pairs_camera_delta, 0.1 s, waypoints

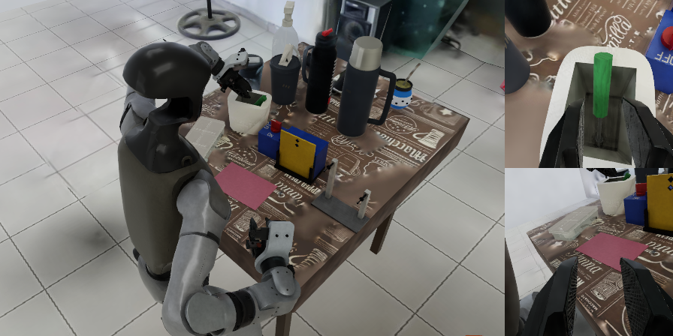R 15 113 895, -21 -66 72, 95 5 32, 27. L -10 -221 1244, 74 52 43, -15 75 -64, 26. Camera 864, 0 -70 -71

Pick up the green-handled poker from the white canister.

R: position x=+0 y=+0 z=+0 rotation rx=+0.5 ry=+0.5 rz=-0.2 grip=+1 | L: position x=+1 y=-3 z=-3 rotation rx=+0.2 ry=+0.6 rz=-0.1 grip=+1
